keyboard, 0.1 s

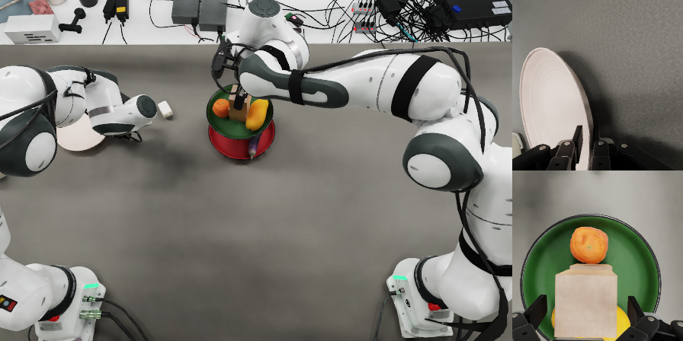R -29 828 607, -16 99 4, 23 -1 97, 89. L -535 1027 587, -67 72 16, 70 69 -17, 16. Camera 1053, 2 92 39, 100 -2 0

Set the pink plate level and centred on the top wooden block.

R> r8 L> x15
